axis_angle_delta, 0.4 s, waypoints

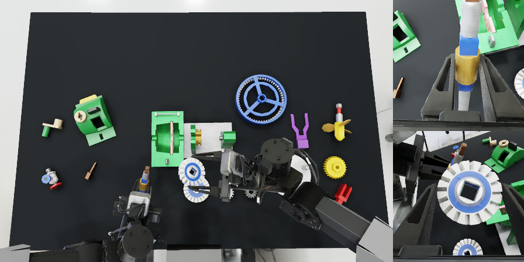R 313 9 272, 8 97 -21, 96 -13 -26, 63. L 281 137 196, 82 -6 -57, -20 -96 -18, 22. Camera 325 3 853, 14 0 -99, 0 -100 0

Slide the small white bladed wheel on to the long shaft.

right position: -1.9 3.3 2.7; rotation: 0.58 0.18 0.79 6.9; gripper: 2.2
left position: -0.8 -0.1 1.0; rotation: 0.23 -0.42 -0.88 8.3; gripper: 0.0
